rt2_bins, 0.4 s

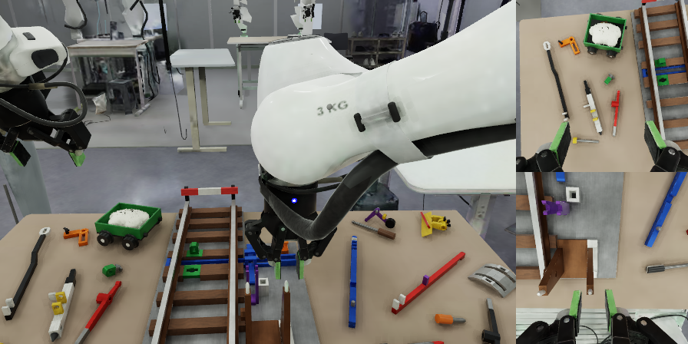R 365 -76 162, 1 0 -100, 7 -100 0, 26. L 452 304 309, 45 0 -89, -1 -100 0, 82. Camera -108 -34 557, 90 1 -43, 1 -100 -1

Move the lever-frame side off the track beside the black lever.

0 125 131 122 127 130 124 176 128 128 128 128 128 128 1
